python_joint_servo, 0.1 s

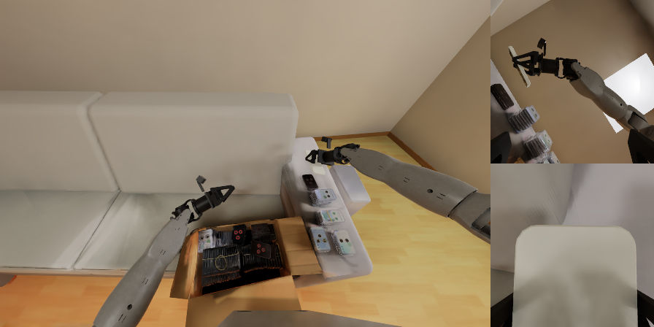R joints -57 -55 76 77 -103 -33 -9, 732 -314 348, 54 34 -77, 11 -94 -33, 79. L joints -8 32 -13 -103 82 31 42, 491 115 439, 42 -87 26, -54 -1 84, 89. Torso joints -244. Base. Camera 158 59 971, 66 0 -75, 0 -100 0
right.servo_j([-0.993, -0.967, 1.323, 1.353, -1.795, -0.576, -0.163])
right.gripper.move(0.079)
left.servo_j([-0.133, 0.553, -0.230, -1.791, 1.423, 0.544, 0.726])
left.gripper.move(0.089)
torso.move(-0.244)
base.move(0.000, 0.000, 0.000)

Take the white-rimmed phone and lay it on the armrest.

right.servo_j([-1.050, -0.896, 1.359, 1.210, -1.727, -0.661, -0.233])
right.gripper.move(0.045)
left.gripper.move(0.090)
